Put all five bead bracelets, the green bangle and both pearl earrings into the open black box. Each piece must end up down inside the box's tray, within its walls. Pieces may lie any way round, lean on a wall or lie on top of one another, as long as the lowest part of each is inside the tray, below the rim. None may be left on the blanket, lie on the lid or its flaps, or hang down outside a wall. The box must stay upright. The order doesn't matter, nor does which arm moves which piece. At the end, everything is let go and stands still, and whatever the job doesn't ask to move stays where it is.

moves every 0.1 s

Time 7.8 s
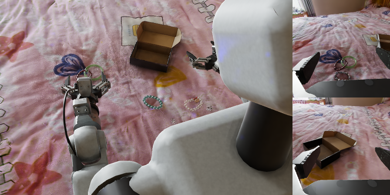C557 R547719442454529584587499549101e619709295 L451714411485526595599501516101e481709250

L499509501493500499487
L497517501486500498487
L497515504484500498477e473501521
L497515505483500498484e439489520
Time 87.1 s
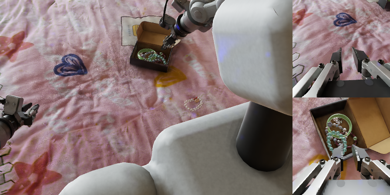C557 R519737454466591524557499582020e607612398 L412725385515562577598500480020e410628252

R515496466500484498500
R512504471499488499500
R512503473499488499500
R514502470500485499500
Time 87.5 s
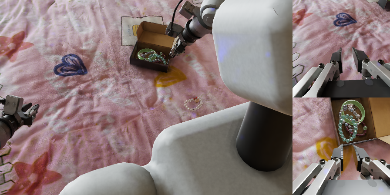C557 R525737443464592517540498592020e613608396 L412725385515562577598500480020e410628252

R512502474499488499500
R512503473499488499500
R514502470500485499500
R513503474499488499500
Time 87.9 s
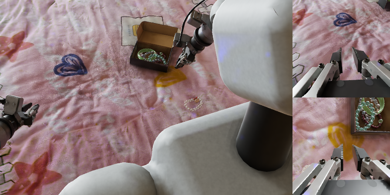C557 R530738432463593510522498598020e617605394 L412725385515562577598500480020e410628252

R512503474499488499500
R514502470500485499500
R513502473499488499500
R512502473499488499505
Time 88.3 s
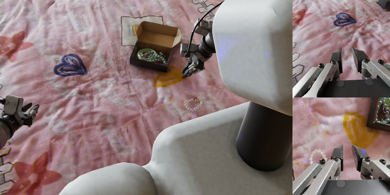C557 R535739423464593503504498600021e620602392 L412725385515562577598500480020e410628252

R514502470500485499505
R513503474499488499500e512500496
R513502473499488499500e512501496
R513502469499485499500
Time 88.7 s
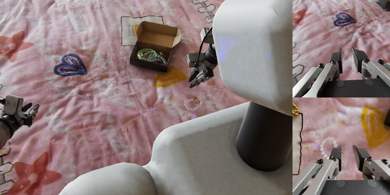C557 R541740413466594496484498599024e623601390 L412725385515562577598500480020e410628252

R510502472499488499500
R510508475499489499500
R511513472499486499500
R510512475499489499500e502506501
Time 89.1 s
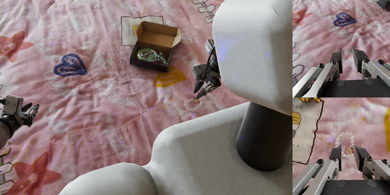C557 R545743403468594490467499594024e623601390 L412725385515562577598500480020e410628252

R504516483499495500500e502512503
R499519490
R498519492
R498515496
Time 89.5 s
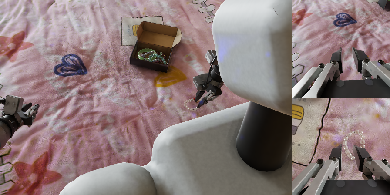C557 R546750399469594488465500594024e623606392 L412725385515562577598500480020e410628252

R497512496
R498507498
R498506498
R497506500
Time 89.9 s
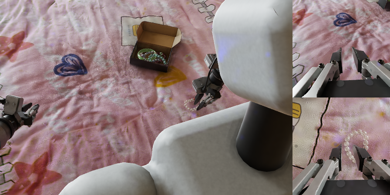C557 R546753398469594488465500594024e621608393 L412725385515562577598500480020e410628252

R497507499
R497507499
R497508499
R498505499
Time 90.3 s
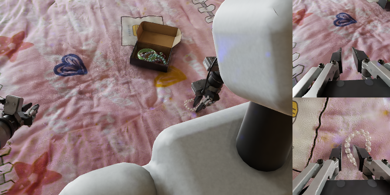C557 R545756398469594488465500594024e620610394 L412725385515562577598500480020e410628252

R498502500
hold
R498500499
R498500499
R498500499
hold
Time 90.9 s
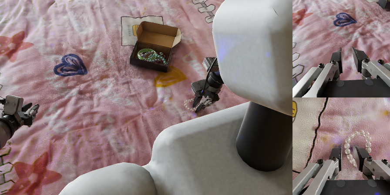C557 R545756398469594488465500594024e620610394 L412725385515562577598500480020e410628252

hold
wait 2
R500500500500500500492
R500500500500500500492
R500500500500500500486
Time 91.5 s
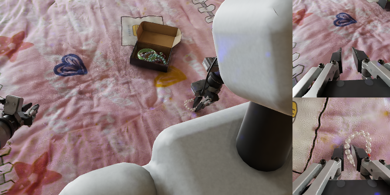C557 R545756398469594488464500593019e620610394 L412725385515562577598500480020e410628252

R500500500500500500488
R500500500500500500490
R500500500500500500493
R500500500500500500495
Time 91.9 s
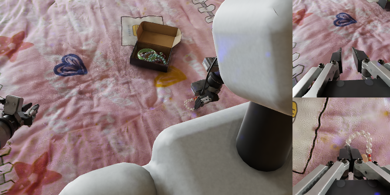C557 R545756398469594488464500593003e620610394 L412725385515562577598500480020e410628252

hold
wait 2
R500492500
R500485500
R499472503
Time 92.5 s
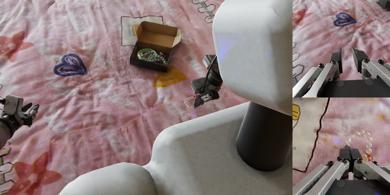C557 R544752398468594488464500593003e621608393 L412725385515562577598500480020e410628252

R498464504
R496464508
R495468509e511486491
R496481506e509494494
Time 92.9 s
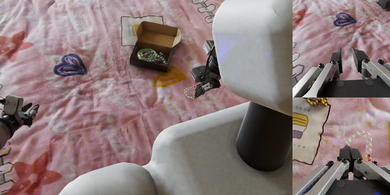C557 R543740401469594488464500593003e624601390 L412725385515562577598500480020e410628252

R497492503
hold
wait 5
R494500508500503500499
R488499517499506500499
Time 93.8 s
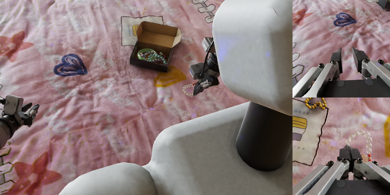C557 R541739403468594488467501594003e624601390 L412725385515562577598500480020e410628252

R481499527499509501499
R479499532499510502499
R482500528499508501499
R482499528499509501499
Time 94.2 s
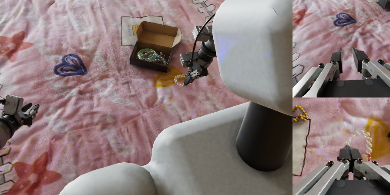C557 R535738412466593490477502597003e620603392 L412725385515562577598500480020e410628252

R479499530499510501499e493515507
R481499529500509501499e494516506
R479499528499509502499
R478499530499510502499
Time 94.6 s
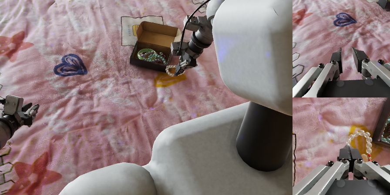C557 R526737423463593493492504600003e616609395 L412725385515562577598500480020e410628252

R480499529499509501499
R481499530499509501499
R479499531499510501499
R481499529499509501499
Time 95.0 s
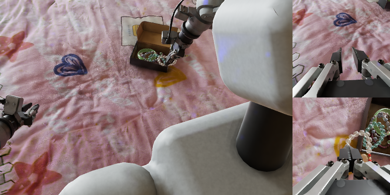C557 R518737434461592497505506600003e609612397 L412725385515562577598500480020e410628252

R480499529500509501499
R480499531499510502499
R481499528499509502499
R482499530499509501499
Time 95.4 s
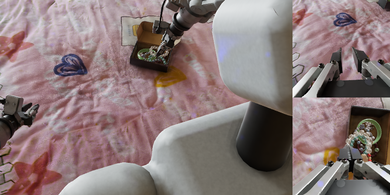C557 R510736445459591500518508598003e603617399 L412725385515562577598500480020e410628252

R479498531499510501499
R480498529499509501499
R482505527500508501499
R484511524500507501499
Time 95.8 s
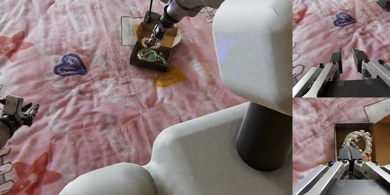C557 R502737455458591504529510595003e594621400 L412725385515562577598500480020e410628252

R486513520499506501499
R493507513499504501499e483506500
R498509507e489502500
R501513504
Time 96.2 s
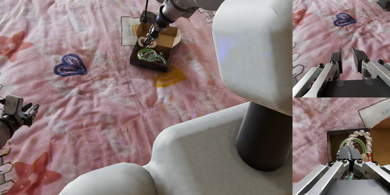C557 R499740459457590504533511594003e588625400 L412725385515562577598500480020e410628252

R500514501
R499512500
R499510501
R499507501
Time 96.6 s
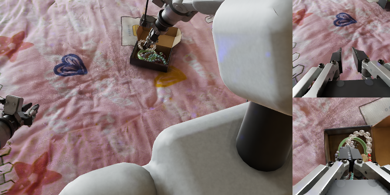C557 R499744459457590504533511594003e587628400 L412725385515562577598500480020e410628252

R500507501
R500508501
R500509500
R500506500501500500520
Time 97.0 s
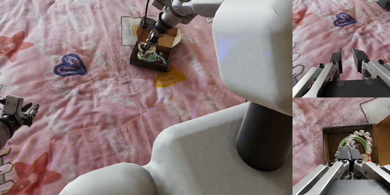C557 R499747459457590504533511594004e586630400 L412725385515562577598500480020e410628252

R500502501501500500520
R500501500500500500515
R500500501500500500505
hold
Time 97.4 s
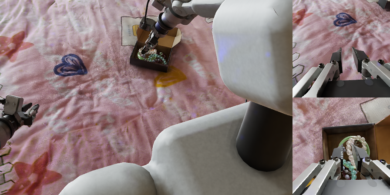C557 R499747459457590505533511594021e586629400 L412725385515562577598500480020e410628252

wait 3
R501489501
R501477501
R505469489
R508468474501500499500
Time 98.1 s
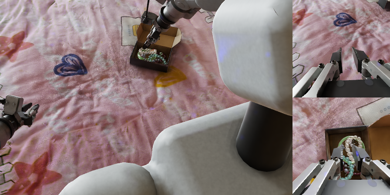C557 R501739458458591507534509594021e591623400 L412725385515562577598500480020e410628252

R509482461
R505493456
R507502459499499499500
R507500460e513483496
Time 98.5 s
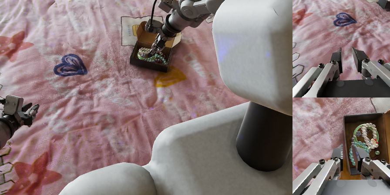C557 R505736444460591507534508594021e601615399 L412725385515562577598500480020e410628252

R508499460500499499500e512481496
R511501463
R510502461500500499500
R510501461
